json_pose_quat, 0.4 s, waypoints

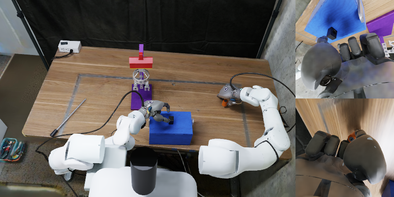R 591 -399 48, 11 -14 -98, -79 -61 0, 25, tips 11 -142 238, 15 -180 241, 17 -136 140, 37 -141 133, 51 -143 120. L 370 -58 186, 5 -52 -86, 99 10 0, 43, tips -41 137 239, -38 190 240, -8 145 143, 13 145 141, 30 153 122. Camera -339 -14 1292, 59 5 -81, 9 -100 1
{"right": {"position": [0.591, -0.399, 0.048], "rotation": [0.040, 0.895, -0.437, 0.079], "gripper": 0.025, "thumb": [0.011, -0.142, 0.238], "index": [0.015, -0.180, 0.241], "middle": [0.017, -0.136, 0.140], "ring": [0.037, -0.141, 0.133], "little": [0.051, -0.143, 0.120]}, "left": {"position": [0.370, -0.058, 0.186], "rotation": [0.201, 0.646, 0.714, -0.179], "gripper": 0.043, "thumb": [-0.041, 0.137, 0.239], "index": [-0.038, 0.190, 0.240], "middle": [-0.008, 0.145, 0.143], "ring": [0.013, 0.145, 0.141], "little": [0.030, 0.153, 0.122]}}

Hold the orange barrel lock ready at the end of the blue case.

{"right": {"position": [0.590, -0.401, 0.064], "rotation": [0.041, 0.895, -0.437, 0.080], "gripper": 0.000}, "left": {"gripper": 0.046}}
